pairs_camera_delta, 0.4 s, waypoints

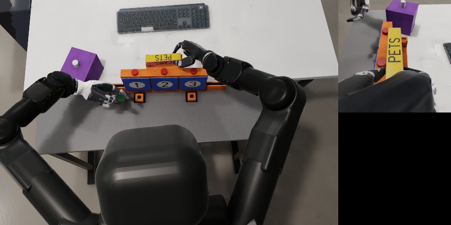R 17 -194 1036, -78 23 58, -5 -95 31, 28, tips -22 91 167, -23 139 175, -27 102 120, -46 104 116, -64 103 111. L -158 -41 989, 85 48 -21, 38 -30 88, 50, tips -6 83 166, -6 150 177, 7 100 122, 26 105 118, 44 108 116. Camera 1146, -2 -31 -95

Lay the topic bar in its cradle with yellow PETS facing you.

R: position x=+15 y=+56 z=-41 rotation rx=+8.5 ry=+7.3 rz=-26.3 grip=-28 ring ring_x=+0 ring_y=+0 ring_z=+0 little little_x=+0 little_y=+0 little_z=+0 | L: position x=+42 y=-18 z=+6 rotation rx=+0.4 ry=-0.8 rz=+1.1 grip=+6 thumb thumb_x=+0 thumb_y=-1 thumb_z=+0 index index_x=+0 index_y=+1 index_z=+0 middle middle_x=+0 middle_y=+0 middle_z=+0
